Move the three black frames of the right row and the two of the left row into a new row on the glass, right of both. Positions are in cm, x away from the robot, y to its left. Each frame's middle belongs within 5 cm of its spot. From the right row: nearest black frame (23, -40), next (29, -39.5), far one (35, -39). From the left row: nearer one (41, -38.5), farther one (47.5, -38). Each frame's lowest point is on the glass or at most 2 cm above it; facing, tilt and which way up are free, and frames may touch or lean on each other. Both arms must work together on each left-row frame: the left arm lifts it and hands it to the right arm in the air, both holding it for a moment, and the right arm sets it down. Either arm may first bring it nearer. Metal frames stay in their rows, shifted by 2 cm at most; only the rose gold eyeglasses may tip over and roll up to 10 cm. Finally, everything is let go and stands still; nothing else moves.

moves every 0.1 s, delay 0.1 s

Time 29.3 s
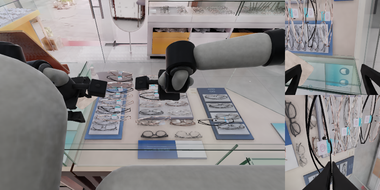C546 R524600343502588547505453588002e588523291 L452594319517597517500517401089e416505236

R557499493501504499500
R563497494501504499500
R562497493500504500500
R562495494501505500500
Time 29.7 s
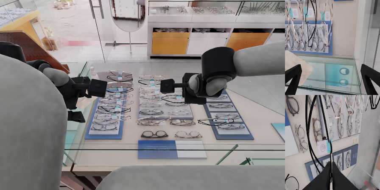C546 R550601339505588547509453588002e601515274 L452594319517597517500517401089e416505236

R561496494501505500500
R557501493501504500500
R554506494501504500500
R534516496
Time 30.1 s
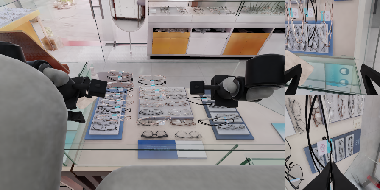C546 R569603336507588547512453587002e607511262 L452594319517597517500517401089e416505236

R519522499
R502521499
R500517499
R500510501
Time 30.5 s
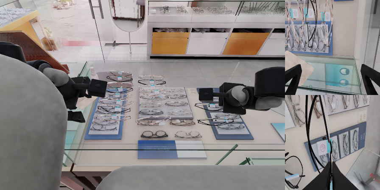C546 R574610336508588546514453587002e608513260 L452594319517597517500517401089e416505236

R500507501
R500503501501500501516
R500501501501500501516
R501499501501500500511
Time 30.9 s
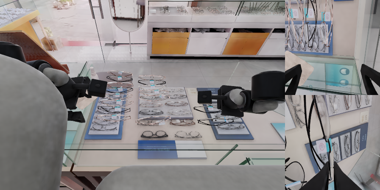C546 R574611336507588546514453587015e608514262 L452594319517597517500517401089e416505236

hold
hold
hold
hold
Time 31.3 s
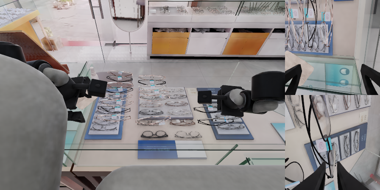C546 R574611336508588547514452587017e608514261 L452594319517597517500517401089e416505236

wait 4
R500494497
R499489495
R498481492
R496477489
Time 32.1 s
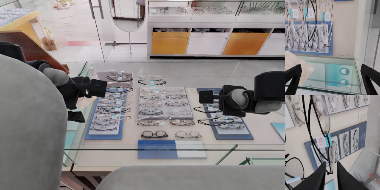C546 R574608335507587548514451586017e608513261 L452594319517597517500517401089e416505236

R480484505
R463491524
R446495534
R448500532499498500500
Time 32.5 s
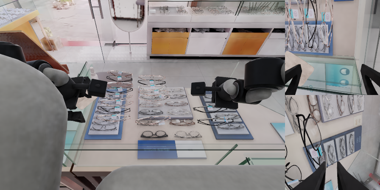C546 R559603343508587548514452586017e603515271 L452594319517597517500517401089e416505236

R450501531
R449499531
R449498531499498500500
R448498530
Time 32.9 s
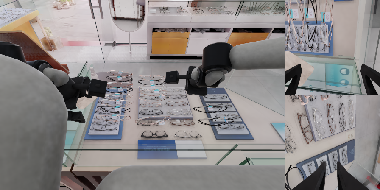C546 R543603356507587548513451586017e592521286 L452594319517597517500517401089e416505236

R448498530e462517533
R447497531e459516530
R453503527
R460506525
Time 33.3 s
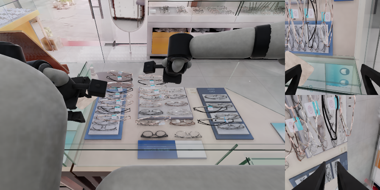C546 R524602369507587548512451586017e578526298 L452594319517597517500517401089e416505236

R477509516
R489510508
R497508501
R499503500
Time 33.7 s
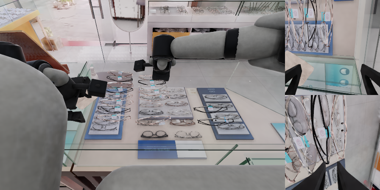C546 R519606374508587548512451587017e570530302 L452594319517597517500517401089e416505236

R498499499
R498499499
R498499499
R498499499
hold
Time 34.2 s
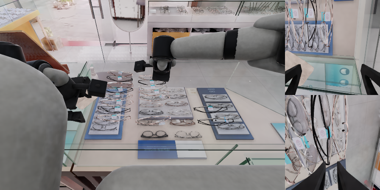C546 R519606374508588548512452587017e570530302 L452594319517597517500517401089e416505236

hold
R497505501
R496510504
R497513505
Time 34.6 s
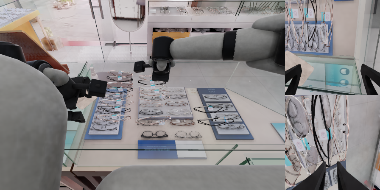C546 R518608375507588547512452587017e569531302 L452594319517597517500517401089e416505236

R500513506
R501509505
R500506503
R500503501500500500495
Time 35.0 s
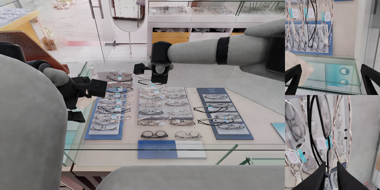C546 R518612377507588548513452587016e568534303 L452594319517597517500517401089e416505236

R500501499500500500495
R501500500500500500493
R501500500500500500494
R501500500500500500495
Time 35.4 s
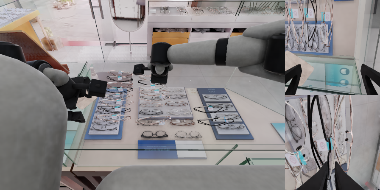C546 R518612377507588547513452587005e567534303 L452594319517597517500517401089e416505236

R501500500500500500495
R501495500
R501492500
R502482500
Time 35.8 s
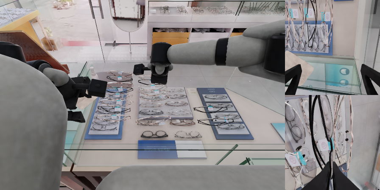C546 R518612377507588547513452587004e568533303 L452594319517597517500517401089e416505236

R500473499500500500506
R499468500
R501469501
R502480501
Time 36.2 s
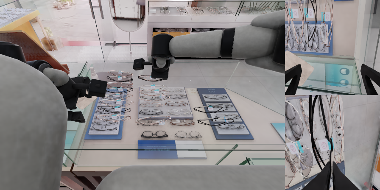C546 R518603377506588547512452587004e568529302 L452594319517597517500517401089e416505236

R501490501
R501496499
R501497499
R501498499
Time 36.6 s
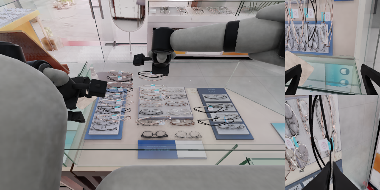C546 R518601377507588548512452587004e568527301 L452594319517597517500517401089e416505236

R501498499
R500497499
R500498499
hold
hold
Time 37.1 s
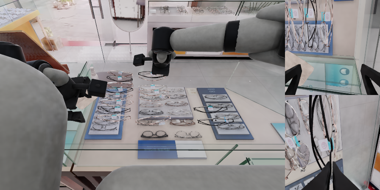C546 R518601377507588547512452587004e571526300 L452594319517597517500517401089e416505236

R500498500
hold
R514499494
R529499487
R549498481
R561498478
R565498476
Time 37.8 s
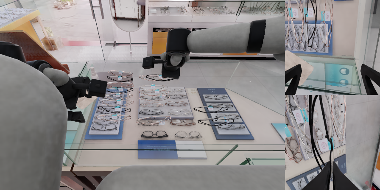C546 R533601368506589546512454588004e582523294 L452594319517597517500517401089e416505236

R565497476
R563497475501502500500
R563497476
R561500477
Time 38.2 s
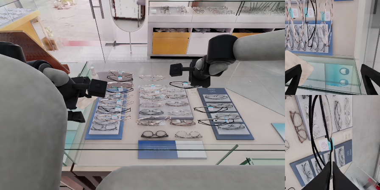C546 R558601358507589546514454588004e598517279 L452594319517597517500517401089e416505236

R559504477
R538515485e517503477
R518523493e510513496
R500523496
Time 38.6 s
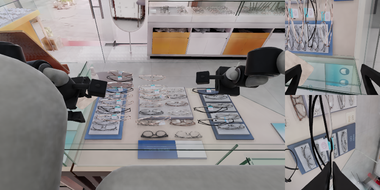C546 R576606351509588547515453587003e606515268 L452594319517597517500517401089e416505236

R497518498
R498509502
R498506502
R501503502501500499515
